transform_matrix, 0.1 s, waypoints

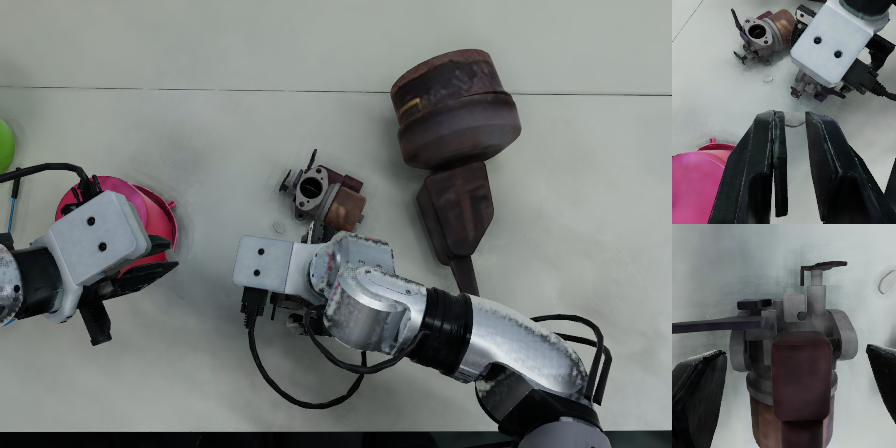R 251 20 38, 5 29 -96, 99 -14 1, 79. L 252 137 190, 31 -63 -71, -89 -45 0, 15. Camera 159 3 721, 23 -3 -97, 1 -100 3
right matrix: 0.134 0.989 0.054 0.251 0.946 -0.144 0.290 0.020 0.295 0.012 -0.955 0.038; gripper: 0.079
left matrix: 0.320 -0.894 0.314 0.252 -0.635 -0.448 -0.629 0.137 0.703 0.002 -0.711 0.190; gripper: 0.015

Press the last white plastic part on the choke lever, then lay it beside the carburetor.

right matrix: 0.138 0.989 0.047 0.250 0.945 -0.146 0.294 0.021 0.298 0.004 -0.955 0.040; gripper: 0.080
left matrix: 0.311 -0.896 0.316 0.253 -0.642 -0.443 -0.626 0.137 0.701 -0.008 -0.713 0.190; gripper: 0.000
